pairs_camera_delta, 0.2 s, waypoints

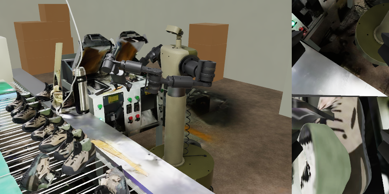R -124 -259 2736, -62 63 47, 75 29 59, 77. L -158 -54 1774, 13 51 85, 94 21 -28, 77. Camera 897, 0 -94 -34

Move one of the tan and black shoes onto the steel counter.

R: position x=+3 y=-4 z=-3 rotation rx=+0.3 ry=-0.5 rz=-0.5 grip=+1 | L: position x=+0 y=+0 z=+0 grip=+1
